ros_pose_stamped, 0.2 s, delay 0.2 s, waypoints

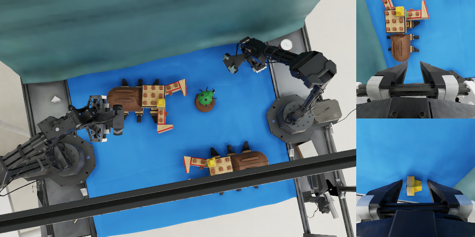R 293 -376 19, 7 -26 -96, 96 28 -1, 55. L 86 241 272, 17 -32 -93, -96 18 -23, 26. Camera -193 47 1399, 20 -3 -98, -18 -98 0
right_pose: {position: {x: 0.2927, y: -0.3755, z: 0.0190}, orientation: {x: 0.596, y: 0.791, z: -0.085, w: 0.108}}
right_gripper: {position: 0.0548}
left_pose: {position: {x: 0.0856, y: 0.2408, z: 0.2724}, orientation: {x: 0.616, y: -0.766, z: 0.182, w: 0.038}}
left_gripper: {position: 0.0261}

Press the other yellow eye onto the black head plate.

right_pose: {position: {x: 0.2884, y: -0.3782, z: 0.0125}, orientation: {x: 0.599, y: 0.789, z: -0.091, w: 0.102}}
right_gripper: {position: 0.0132}
left_pose: {position: {x: 0.0875, y: 0.2404, z: 0.2683}, orientation: {x: 0.619, y: -0.764, z: 0.176, w: 0.035}}
left_gripper: {position: 0.0252}
